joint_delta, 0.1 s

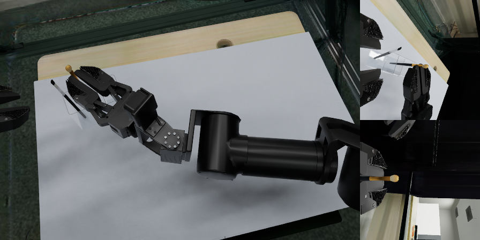R joints -52 -22 81 -94 -48 -8 -30, 545 168 172, 76 65 5, 65 -76 2, 7. L joints -30 66 -15 -99 45 41 -60, 510 288 176, 36 -76 -55, -86 -50 12, 34. Camera 169 34 718, 40 -9 -91, -22 -98 0

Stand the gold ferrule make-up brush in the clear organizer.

R528518506557523461516493 L500500500500500500500501
